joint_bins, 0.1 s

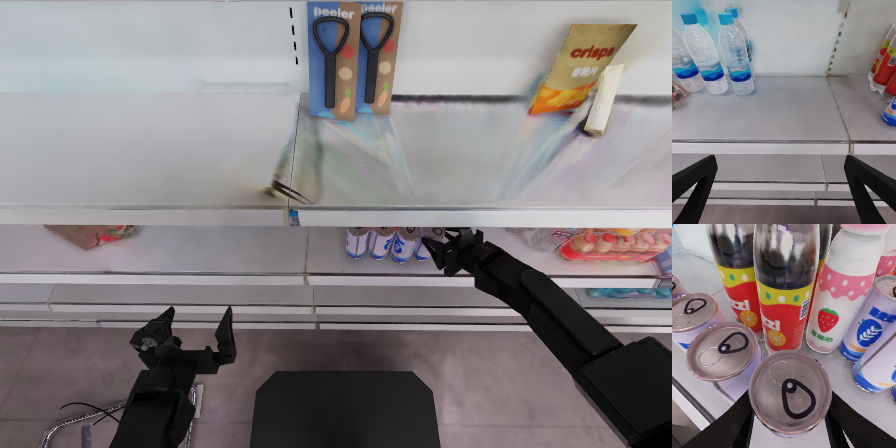R joints -5 27 25 -70 -20 19 2, 543 -200 109, 74 49 -46, 55 -83 1, 50. L joints -38 -8 6 107 9 -3 0, 347 265 187, 94 1 -35, 1 -100 -1, 99. Torso joints 0. Base. Camera 218 23 717, 51 0 -86, 0 -100 0

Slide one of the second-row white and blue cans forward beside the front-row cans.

128 128 128 128 128 128 128 86 128 128 128 128 128 128 128 253 128 128 128 128
